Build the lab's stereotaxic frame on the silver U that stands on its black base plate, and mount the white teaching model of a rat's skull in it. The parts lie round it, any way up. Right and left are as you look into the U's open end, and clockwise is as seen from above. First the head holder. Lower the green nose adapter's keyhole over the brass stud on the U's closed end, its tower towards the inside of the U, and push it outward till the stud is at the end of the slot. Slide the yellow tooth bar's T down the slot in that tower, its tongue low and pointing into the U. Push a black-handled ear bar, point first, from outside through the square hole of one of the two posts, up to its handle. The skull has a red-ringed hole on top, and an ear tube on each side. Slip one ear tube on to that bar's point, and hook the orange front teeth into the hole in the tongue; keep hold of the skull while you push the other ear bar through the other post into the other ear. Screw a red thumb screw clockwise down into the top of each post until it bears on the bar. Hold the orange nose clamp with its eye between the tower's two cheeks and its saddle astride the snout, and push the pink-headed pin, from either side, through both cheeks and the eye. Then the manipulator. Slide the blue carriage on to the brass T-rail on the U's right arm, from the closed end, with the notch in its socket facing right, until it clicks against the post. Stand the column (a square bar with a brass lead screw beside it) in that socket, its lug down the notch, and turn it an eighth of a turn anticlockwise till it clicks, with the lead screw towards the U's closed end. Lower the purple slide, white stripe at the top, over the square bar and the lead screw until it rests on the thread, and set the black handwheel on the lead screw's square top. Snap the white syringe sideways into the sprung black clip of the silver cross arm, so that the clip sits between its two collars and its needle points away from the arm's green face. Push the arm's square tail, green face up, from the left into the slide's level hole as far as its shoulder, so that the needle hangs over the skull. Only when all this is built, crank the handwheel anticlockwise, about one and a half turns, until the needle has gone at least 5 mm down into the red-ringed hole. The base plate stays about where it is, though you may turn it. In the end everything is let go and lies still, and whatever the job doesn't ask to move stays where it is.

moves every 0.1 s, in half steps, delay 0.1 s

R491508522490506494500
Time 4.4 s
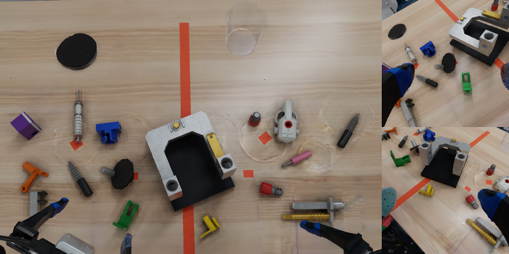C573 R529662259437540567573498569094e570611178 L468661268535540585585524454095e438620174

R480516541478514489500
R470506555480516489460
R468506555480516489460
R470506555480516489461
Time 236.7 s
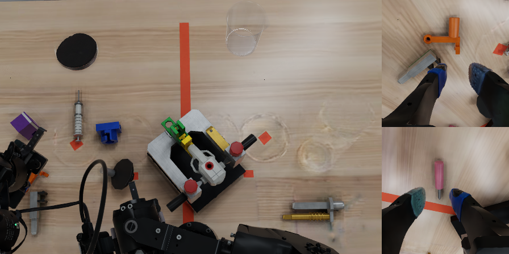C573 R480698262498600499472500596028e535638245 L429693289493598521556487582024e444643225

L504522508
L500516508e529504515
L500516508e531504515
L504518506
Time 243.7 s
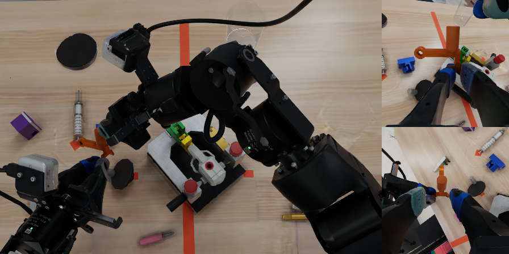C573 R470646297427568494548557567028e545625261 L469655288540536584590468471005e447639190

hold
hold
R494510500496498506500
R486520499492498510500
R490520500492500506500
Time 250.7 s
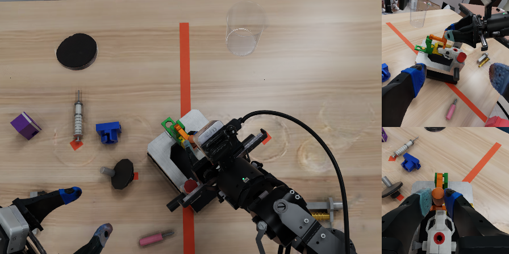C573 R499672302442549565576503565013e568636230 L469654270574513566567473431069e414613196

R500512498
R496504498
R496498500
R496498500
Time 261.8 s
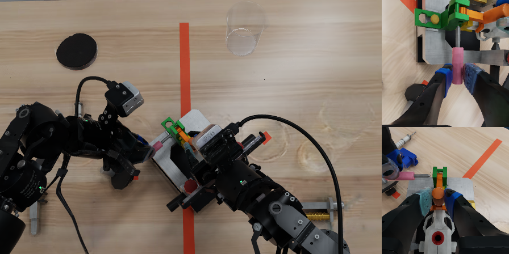C573 R499676302443549566576501565013e567637229 L484681296568573509557456431011e433630243

L510496506
L510498504
L510498502
L510498502
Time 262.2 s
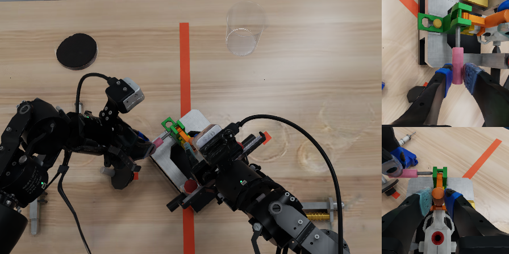C573 R499676302443549566576501565013e567637229 L485681297568573509557455431011e434630244

L512498503
L514496505
L512496503
L512496503
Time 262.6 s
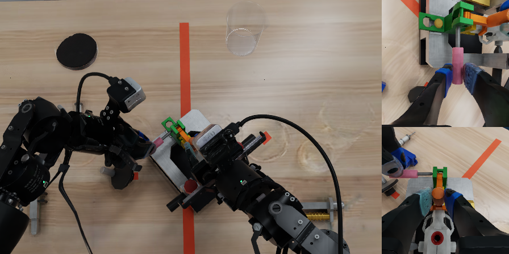C573 R499676302443549566576501564013e567637229 L485682297567574509558456431011e435630244

L512496503
L512496503
L512494503
L510494502
L510494502
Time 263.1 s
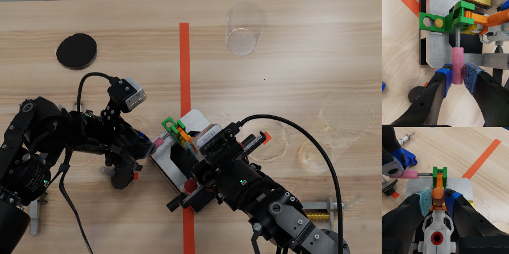C573 R499676302444549566576501564013e567637229 L485682297566574508558456431011e435630244

L510494502
L500500500500500500490
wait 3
L494498492498500502490
L491498486496500502490
L489500485
L487500485496500504490
L485498483494500504490
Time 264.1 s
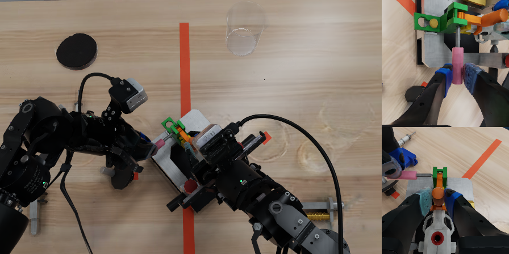C573 R499676302443549566576501565013e567637229 L486680296567574507557455431011e434630244

L490500492496502506490
L494510498498502508490
L496510500498502506490
L494510498
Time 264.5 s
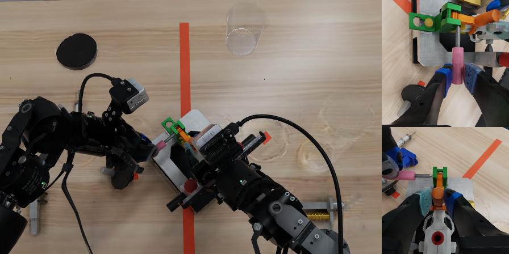C573 R499676302443549566576501565013e567637229 L486679296567574506557454431011e434630244

L492508498
L490506498
L492506498
L490506498
L490506498
L492504498
L492504498
L494504498
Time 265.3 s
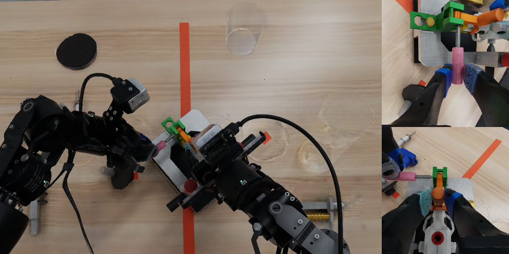C573 R499676302443549566576501565013e567637229 L486680296566575505557454432011e434630244

L496502498
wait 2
L500504500502500500490
L500506500
L502502504502498498490
L504498508
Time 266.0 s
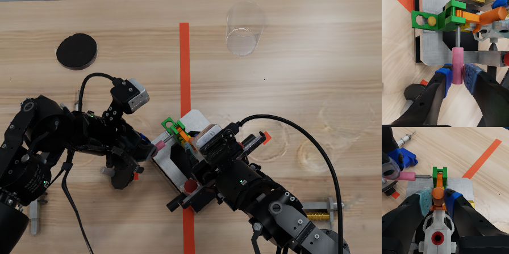C573 R499676302443549566576501565013e567637229 L485680296566575506557456431011e434630244

L506496506502498498490
L506496504
L508498504
L508498504
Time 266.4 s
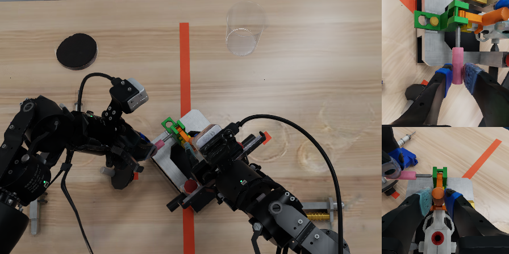C573 R499676302443549566576501565013e567637229 L485681296566575507558456431011e434630244

L510498506
L508498508
L506498506
L504496504
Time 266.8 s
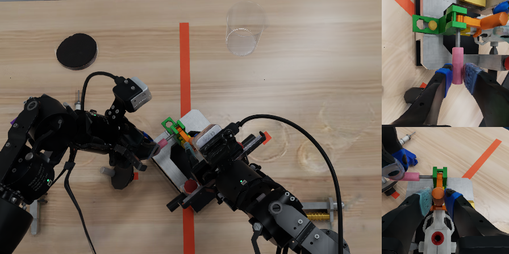C573 R499676302443549566576501565013e567637229 L486681297566575507557456431011e435630245

L502496504
L502496504
L502498504
L502498504
L502496504
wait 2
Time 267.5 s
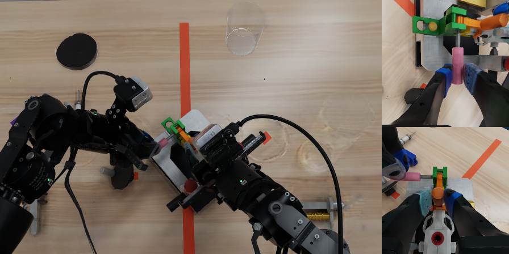C573 R499676302443549566576501565013e567637229 L487681297566575507557456431011e435630245

L508496504500500496490
L514494509
L510494506
L510494506502502496490
L514492507502502494490
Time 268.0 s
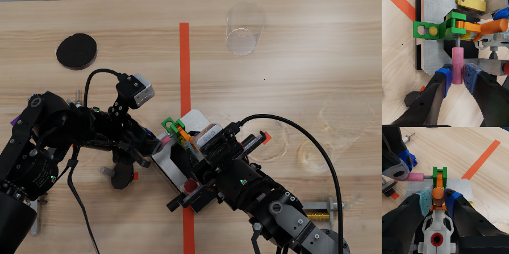C573 R499676302443548567576501564013e567637229 L488681298566575507558455431011e436630246

L512492507
L510494506
L512494509
L514494509
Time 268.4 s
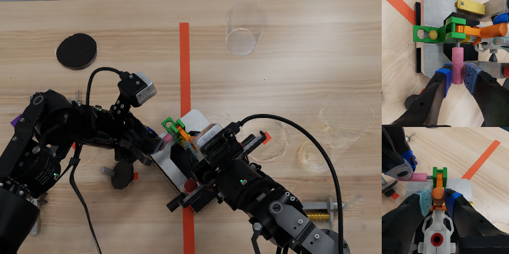C573 R499675302443548567576501564013e567637229 L489681299567574507557455431011e437630247

L514492509
L514492511
L516492511
L512492509
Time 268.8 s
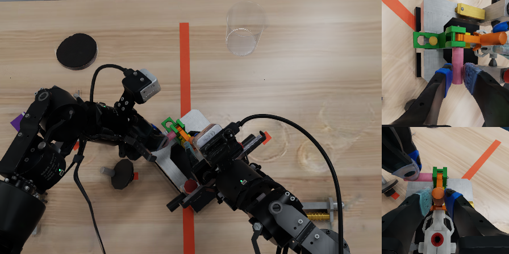C573 R499676302443549567576501564013e567637229 L490681300567574506557455431011e439630248

L510492506
L510492506
L510492506
L510492506
L512492507
L512492507
L510492506
L504498502502500498518
L496504498500500502518
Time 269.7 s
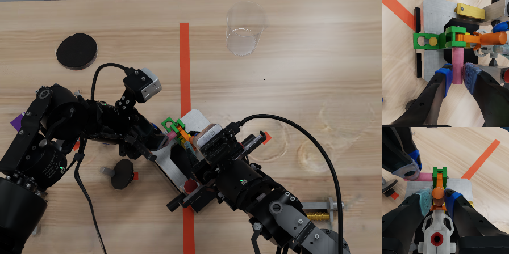C573 R499676302443549567576501565013e567637229 L490681300567574506556455431013e439629249

L494504496498502502514
L494506492
L482490495
L468476495498498502500
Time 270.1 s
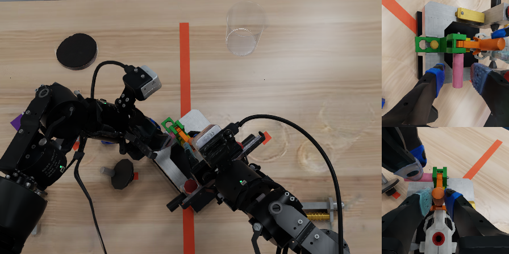C573 R499676302443549566576501565013e567637229 L490680301567574506556455431028e439629249

L464468496
L464468496
R502500502502500500514 L478484493
R504500502500502500512 L488496495
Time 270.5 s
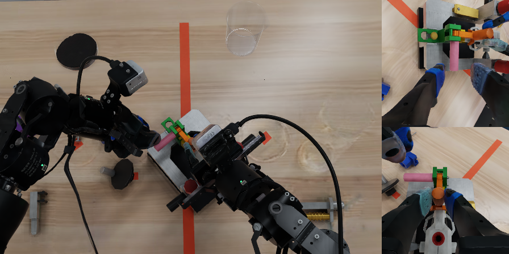C573 R499676302443549566576501565014e567637229 L485674301567574507557455431028e435628248

R504500502500502500509 L496504494
L494504494
R514492491 L494504494
R527484481500502498500 L496502498
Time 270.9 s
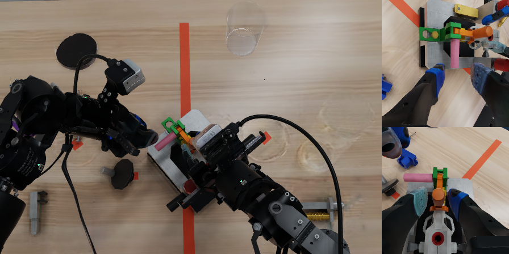C573 R499676302443549566576501565024e567636229 L485673301567574507557455431028e434627247

R535480474 Le508508498
R533478473 Le508508496
R519486483 L490496502498488508500
R508494496 L482490505497478516500
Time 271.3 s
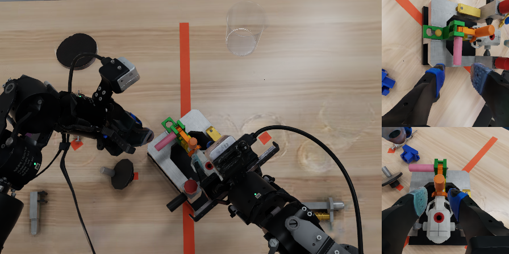C573 R503672297443549566576501565024e572634226 L483673301566575508559455433028e434628247

R506500502 L475494511499474518533
R508500502 L469506513499470520533
R506500502 L471514511497470520521
R506500502 L471516511497470520505
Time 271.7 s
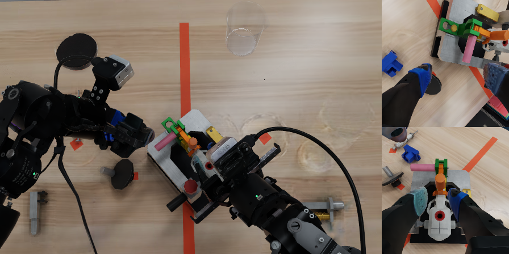C573 R503672296443549566576501565024e573633225 L479673303553583518576462447058e432628245

R504500500 L471520513499470520500
R504500500 L471524513499470520500
L472528509497472520500
L473528511497472520500
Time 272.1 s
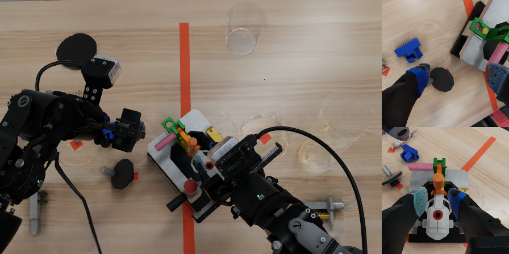C573 R504672297444549567577500564024e573633225 L472678306535590527591474467061e432629244

L475528511497470520500
L477530511497470518500
L475530511497470518500
L475532511497470520500
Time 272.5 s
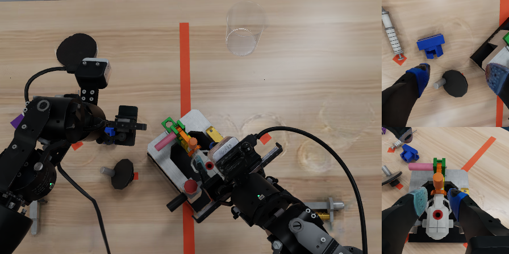C573 R504672297444549566577500564024e573633225 L466684308516594530598488487061e435630245

L488520507497482512500
L492516508498486508500
L486516509500482510500
L486520507500482510500
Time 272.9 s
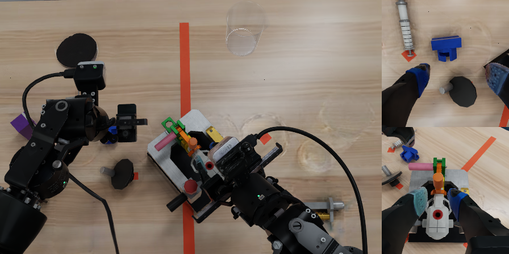C573 R504672296444549566577500564024e573633225 L462689309502595530600497502061e438631246

L494512506500490506500
L498510506
L500510506
L500514504500498500500
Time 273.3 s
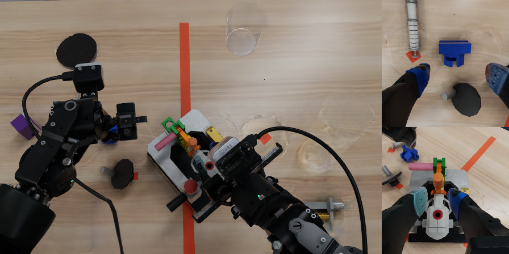C573 R504672296444549567577500564024e573633225 L461692310497595530600501508061e440631247

L500514504498496502500e522510499
L502514504e524510501
L504512500
L500510496
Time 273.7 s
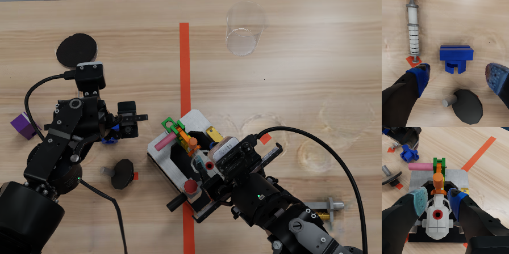C573 R504672296444549567577500564024e573633225 L460694311495595530600503509061e443632248

L502504500
L504502500
L504500500
hold
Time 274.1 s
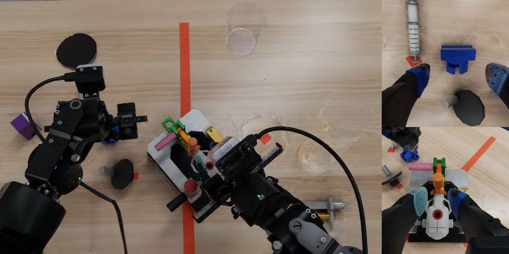C573 R504672296444549567577500564024e573633225 L460695311494596529600503510061e444632248

L504500500
hold
hold
hold
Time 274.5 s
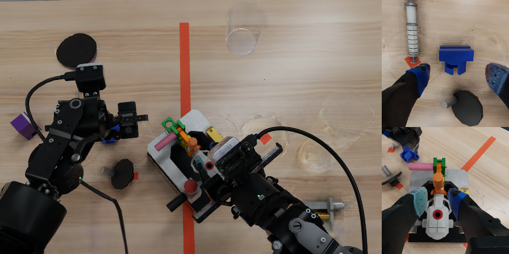C573 R504672296444549567577500564024e573633225 L460695312495595529600502510061e444633248

hold
L502516498
L502528498500498500500
L500528496
L500522500
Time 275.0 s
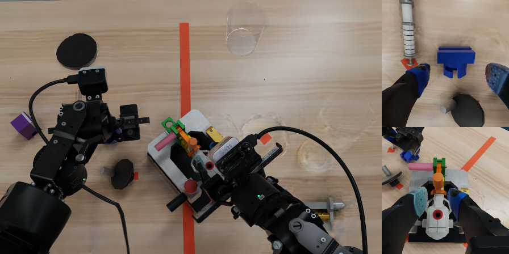C573 R504672296444549567577500564024e573633225 L461698311495596529599502510061e446633248

L500518506
L500514506
L498510510
L500510510
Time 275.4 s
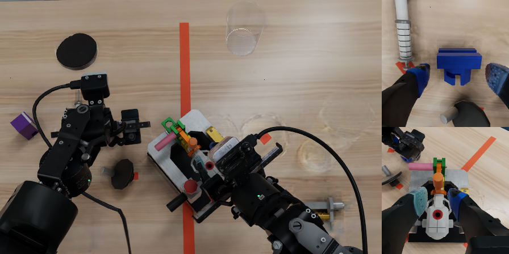C573 R504672296444549567577500564024e573633225 L460703311494596528599503510061e448633248

L500512508
L500510506
L500504506500498498460
L500498506500498498460
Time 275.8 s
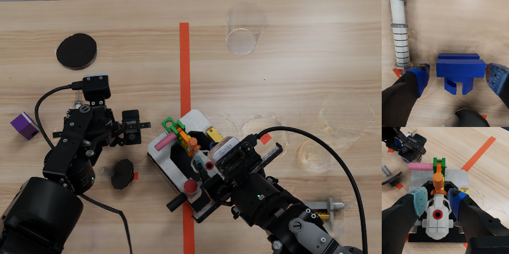C573 R504672296444549567577500564024e573633225 L460705312494596528599503510054e450633250

L498496506502498500460
L500496504502500500460
L500496504502500500460
L500496506502500500460
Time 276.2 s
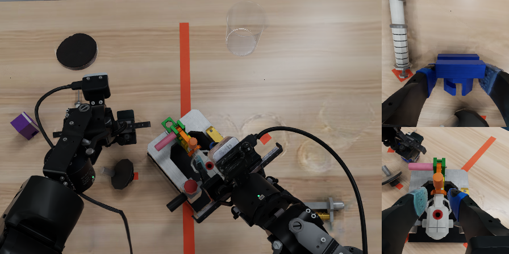C573 R504672296444549567577500564024e573633225 L460705312494596528599503510043e451633250

L500498504
hold
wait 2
R502480494506488500500 L502472498508502504490
R505458488514474499500 L502444494514504509490
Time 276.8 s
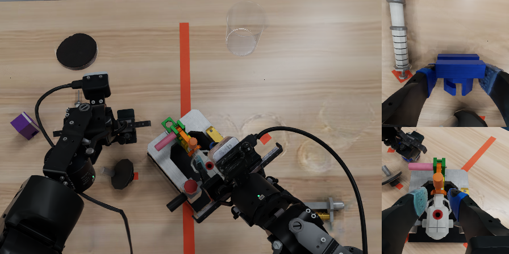C573 R504671296443549566576500565024e574632225 L461704312494595529599502511043e450633249

R507454488518470497523 L509448488523510513490
R504458490518470497523 L511466482527514517490
R505464488518468497513 L515478473527516517490
R507468488520468497500 L511474476529514517490
